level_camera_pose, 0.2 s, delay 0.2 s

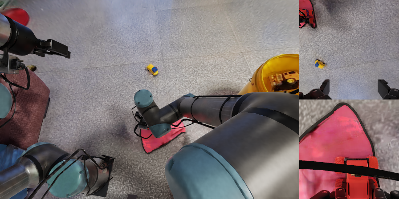R -57 810 246, 0 100 0, -97 0 22, 38. L -336 347 343, 4 89 45, -99 -1 12, 87. Camera 876, -6 90 43, 100 6 0
R486702311500600500403500522038 L416587336504589545401499512087

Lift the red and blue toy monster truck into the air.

R485694316496600500404496526000
